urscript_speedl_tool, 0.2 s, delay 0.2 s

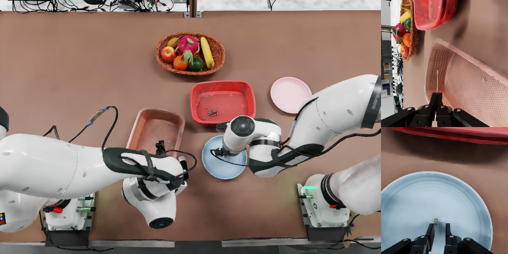R 162 1017 251, 2 100 2, 98 -2 21, 21. L -119 912 267, -9 57 81, 7 82 -57, 4. Camera 1049, 0 94 35, 100 0 0

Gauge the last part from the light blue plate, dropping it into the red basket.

speedl(in_tool([0.002, 0.001, -0.001, 0.00, 0.00, 0.00]), a=5) # right
rq_move(194) # right
speedl(in_tool([0.000, 0.000, 0.000, 0.00, 0.00, 0.00]), a=5) # left
rq_move(255) # left
